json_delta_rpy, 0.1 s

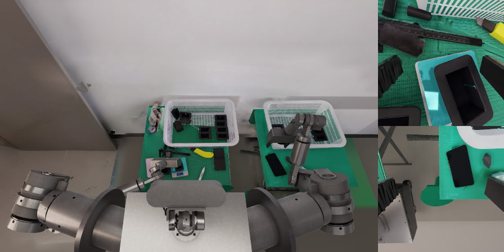R 415 -523 254, -1 0 -100, 0 -100 0, 96. L 400 86 65, 49 -27 -83, -8 -96 27, 86. Camera -107 -2 1440, 48 -1 -88, 0 -100 1

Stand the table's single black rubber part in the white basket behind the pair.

{"left": {"position": {"x": 3.2, "y": 27.9, "z": 14.4}, "rotation": {"roll": 1.4, "pitch": 1.1, "yaw": 1.0}}}
